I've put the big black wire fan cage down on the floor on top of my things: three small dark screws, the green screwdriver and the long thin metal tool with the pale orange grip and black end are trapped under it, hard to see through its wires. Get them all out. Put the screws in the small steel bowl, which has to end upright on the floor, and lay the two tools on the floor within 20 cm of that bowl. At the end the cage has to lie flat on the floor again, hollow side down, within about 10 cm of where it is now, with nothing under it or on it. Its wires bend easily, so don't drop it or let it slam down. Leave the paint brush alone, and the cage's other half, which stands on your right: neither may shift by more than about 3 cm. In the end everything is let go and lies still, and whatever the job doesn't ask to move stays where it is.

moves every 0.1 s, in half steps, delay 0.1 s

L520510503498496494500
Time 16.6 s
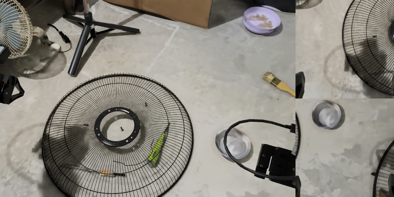C555 R577648306514589544595500468098 L406648361516588545595499469098

L537520504494492487500
L567538508491486478493
L584546511489478470493
L609558516486470460490
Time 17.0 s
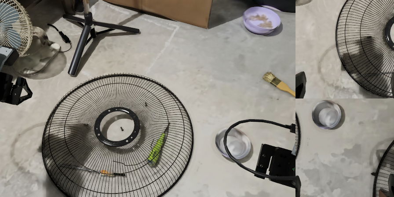C555 R577648306514589544595500468098 L412652361519589542595493471094

L625558520486464452494
L637562527484460446490
L644564531483456442493
L648566536481454443490
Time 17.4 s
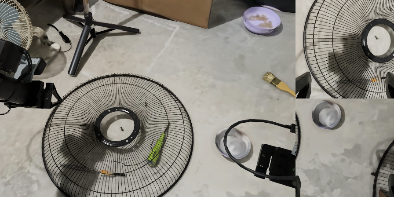C555 R577648306514589544595500468098 L431664361531588536595473485082

L650566537481454441493
L651562539482454439490
L653560539484454438493
L646560543485456440491
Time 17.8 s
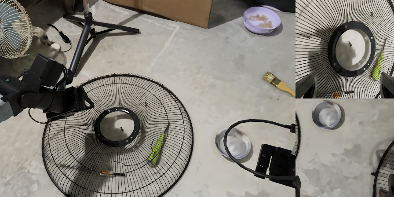C555 R577648306514589544595500468098 L454679363544583533587451507070

L641558546485458440494
L615554550488462445493
L593550548490466451495
L569534542494474458495
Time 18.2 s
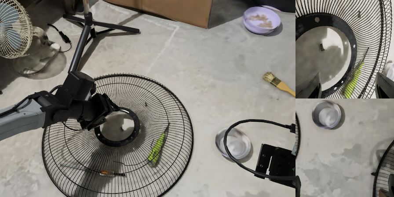C555 R577648306514589544595500468098 L473693368555575535571435528060

L552524537496480466500
L536506525499488475500
L525496514501494483500
L516494506501498489500
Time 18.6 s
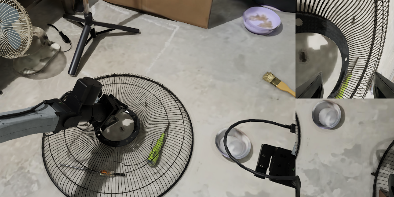C555 R577648306514589544595500468098 L479698372561568540557427537057

L510500499500500494500
L508504498
L505508494
L505506494
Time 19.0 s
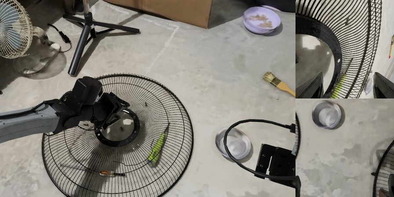C555 R577648306514589544595500468098 L480697373563566542555425536057

L505508494
L505506494
L505508494
L505506494
L505508494
L505508494
L513522496
L524536497
L533552499
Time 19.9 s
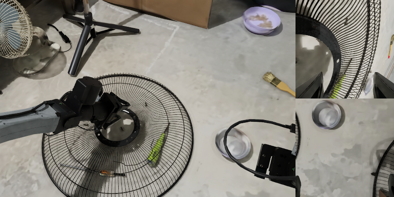C555 R577648306514589544595500468098 L481697374563565542554424536057

L535562500
L533552507
L531540512
L528528519
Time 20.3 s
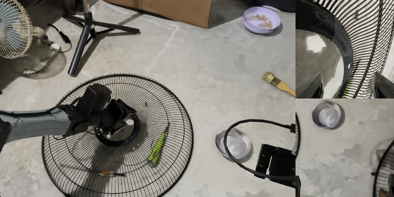C555 R577648306514589544595500468098 L486707373564567539556426537057

L530518523
L533512526
L535508527505498496500
L527502521507498494484
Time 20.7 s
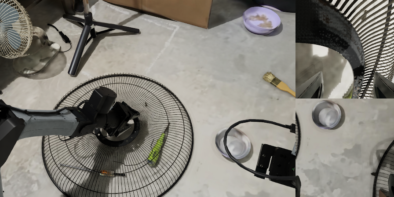C555 R577648306514589544595500468098 L489712374563567538556426538057

L519498515508498491484
L511500509509498489460
L506506507507498488460
L501514502507498488474
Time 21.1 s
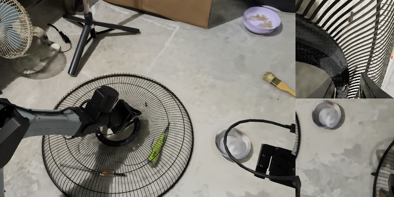C555 R577648306514589544595500468098 L492710377567561542551421533026

L498518499503498489476
L499514498504500491476
L501514498504500491477
L499514498500500494478
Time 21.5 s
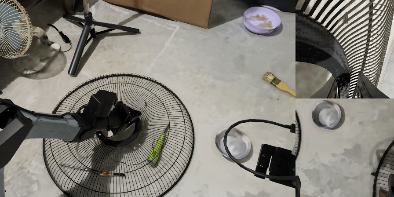C555 R577648306514589544595500468098 L492710377571555545546416530023

L499514498499500498479
L499514498
L499516498
L499516498
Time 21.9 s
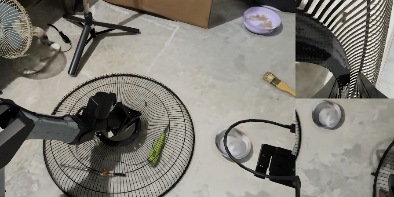C555 R577648306514589544595500468098 L492710377572552546544415529021

L499516498
L499516498
L499516498
L498516499
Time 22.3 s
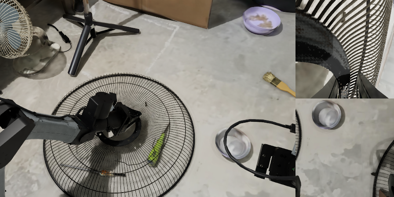C555 R577648306514589544595500468098 L493710377572552546543414528021

L497516497
L497514497
L497514497
L496516495
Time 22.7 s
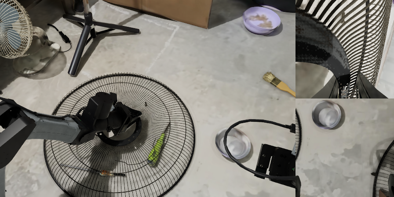C555 R577648306514589544595500468098 L493710377572551546543414528021

L495496497496500501490
L495476497
L495446497499500498490
L495416497501500496490
L495378497502500493490
L496342501505500488490
L497310511511500482490
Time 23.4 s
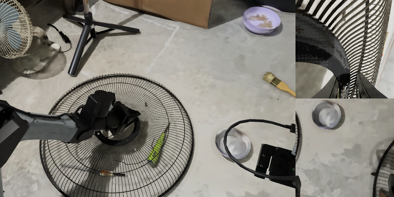C555 R577648306514589544595500468098 L491707375570555544546417531021

L497282520518500476490
L492252531523500464490
L486226539524500455490
L472212541525502449490
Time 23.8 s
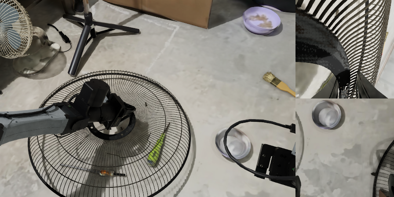C555 R577648306514589544595500468098 L487695375569559542546420537020

L459210537522502448490
L448212530522504448490
L445216520520506448490
R484510509 L443218512520508448490
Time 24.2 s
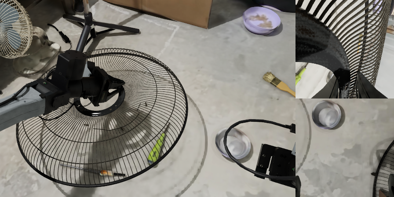C555 R577648306514589544595500468098 L479670383575550544533415541020

R468522518498502501500 L441216505520510448490
R445538533496504501494 L440218495523510450490
R432544539496506501494 L440220488523510452490
R419552551498512501490 L446236480524512455490
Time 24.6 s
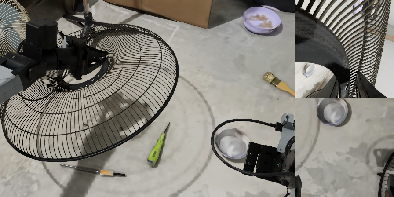C555 R570653310512591540596501471095 L469646391580539545517413545020

R410560557498516501493 L453256474525512457490
R403566566498520501491 L462292471523514464490
R403574574496522501494 L470326475520514469490
R404578578496524501491 L477356478517512474490
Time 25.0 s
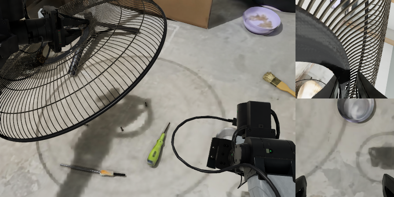C555 R552664318510593536596500473083 L461621393585526547504410543020

R404578578496524501493 L479370477519510478490
R402578577496522501491 L485384471522510481490
R399576575498522501494 L492388465527510484490
R396570578498520501491 L497392461529510485490
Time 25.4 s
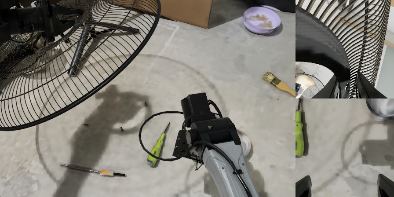C555 R534679329511595528595498469073 L459617395586524545500412548020

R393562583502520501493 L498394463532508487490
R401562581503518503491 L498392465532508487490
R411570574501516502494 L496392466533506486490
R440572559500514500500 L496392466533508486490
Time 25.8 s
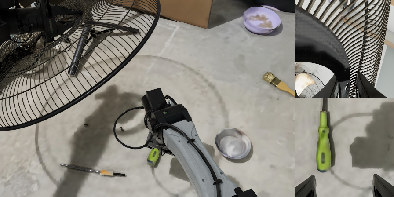C555 R515693341511597524594498465062 L459617394586525544500413550020

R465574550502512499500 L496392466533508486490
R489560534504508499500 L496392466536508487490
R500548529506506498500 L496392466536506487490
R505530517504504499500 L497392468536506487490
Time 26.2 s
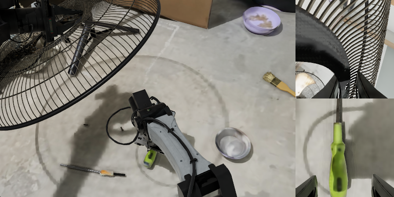C555 R509704347511597523592499461061 L459617394587525543500413550020

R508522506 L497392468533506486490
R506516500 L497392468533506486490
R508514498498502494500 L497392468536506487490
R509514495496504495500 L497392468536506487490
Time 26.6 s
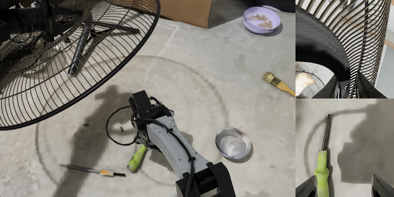C555 R508706349509596526592501461061 L459617394587525543500413550020

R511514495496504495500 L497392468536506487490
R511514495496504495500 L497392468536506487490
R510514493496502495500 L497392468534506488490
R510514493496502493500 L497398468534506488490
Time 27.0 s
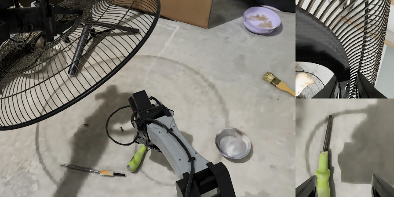C555 R508706350509596526592502461061 L459615394587524544499413549020

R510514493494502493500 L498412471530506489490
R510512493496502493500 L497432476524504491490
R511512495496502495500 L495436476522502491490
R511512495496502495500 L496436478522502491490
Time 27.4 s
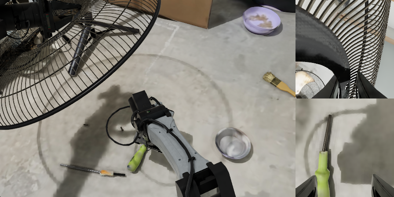C555 R508706350509596526592501461061 L459611393588521543499411546020

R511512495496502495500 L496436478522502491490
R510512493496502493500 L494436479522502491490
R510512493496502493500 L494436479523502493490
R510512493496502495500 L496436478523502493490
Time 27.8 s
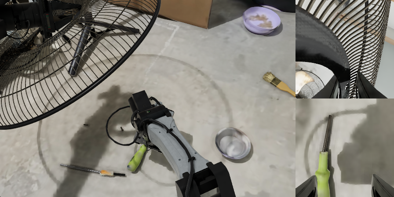C555 R508706350509596526592501461061 L459611393588521543498411546020

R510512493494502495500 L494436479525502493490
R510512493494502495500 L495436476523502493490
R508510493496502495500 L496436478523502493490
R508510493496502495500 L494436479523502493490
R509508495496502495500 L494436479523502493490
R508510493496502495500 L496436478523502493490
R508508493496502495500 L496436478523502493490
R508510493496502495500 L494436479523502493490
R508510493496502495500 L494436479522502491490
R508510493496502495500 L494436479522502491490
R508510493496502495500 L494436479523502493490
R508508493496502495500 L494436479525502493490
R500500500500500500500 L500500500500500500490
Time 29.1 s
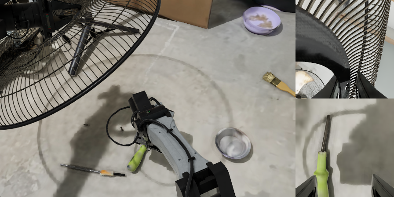C555 R508706350510596526592501461061 L459611393588521543498411546020

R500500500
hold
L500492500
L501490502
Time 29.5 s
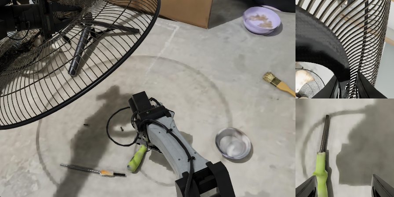C555 R508707349511596526592500461061 L459613393588523542499413549020

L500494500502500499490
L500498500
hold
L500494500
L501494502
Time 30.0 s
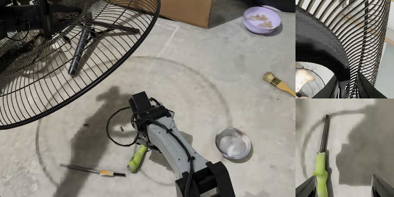C555 R508707349511596526592500461061 L459614392588524542500414550020

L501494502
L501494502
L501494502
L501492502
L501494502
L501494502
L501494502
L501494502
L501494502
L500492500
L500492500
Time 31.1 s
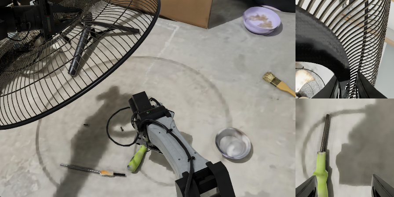C555 R508707349510596526592501461061 L459614393588524542499413550020

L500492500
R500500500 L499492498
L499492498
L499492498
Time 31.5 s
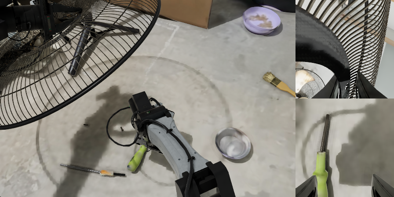C555 R508707349510596525592501461061 L459614393588523542499413549020

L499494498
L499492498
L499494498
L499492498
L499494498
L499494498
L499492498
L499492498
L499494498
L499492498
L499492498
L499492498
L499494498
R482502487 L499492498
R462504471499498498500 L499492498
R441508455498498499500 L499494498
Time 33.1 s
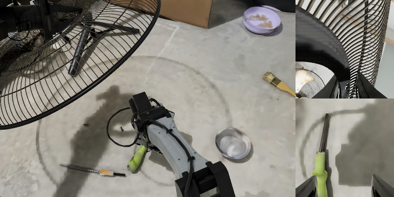C555 R508708349510596525592500461061 L459614393588523542499413549020

R421504444499496498500 L499494498
R431500449501498498500 L499494498
R448498457501500496500 L499494498
R477496478503504495500 L499494498
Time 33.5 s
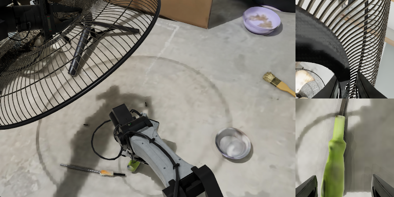C555 R496710340509597524594500465061 L459614393588523542499413549020

R495494491503506495500 L499494498
R506494498503506495500 L499494498
R508494498 L499496498
R506494498 L499496496
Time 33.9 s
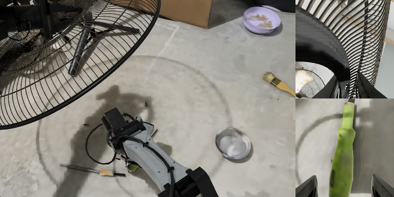C555 R493710339509597524594500465061 L459614393588523542499413549020

R506494498 L499496498
R505494496 L499496496
R506494498 L499496496
R505494496 L499496496
R506494498 L499496496
R506494498 L499496496
R506494498 L499496496
R505494496 L499496496
R505512503501510498500 L499496496
R505528509501518498500 L499496498
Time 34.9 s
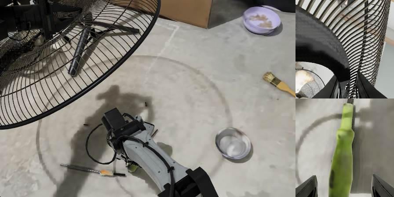C555 R493710339510596525593500464061 L459614393588523542499413549020

R504542513499522498500 L499496498
R503558516499524496500 L499496498
R503566516496518495500 L499496498
R504560515499512496500 L499496498
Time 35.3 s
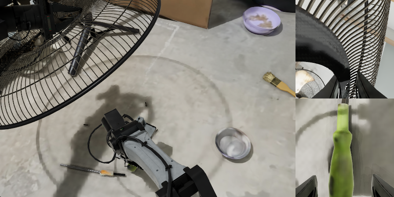C555 R494713339512596524590500456061 L459614393588523542499413549020

R503550518501506498500 L499496498
R505546517 L499496498
R507544510 L499496498
R507540502496502493500 L499496498
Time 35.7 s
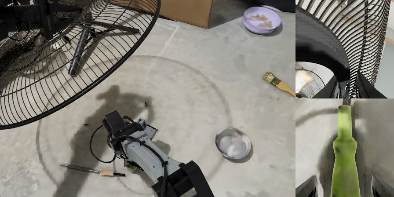C555 R493717342512596525588501453061 L459614393588523542499413549020

R506532500496502493460
R506524500496502495460 L499496498
R506522500496502495460 L499496498
R504522501496502495470 L499496498
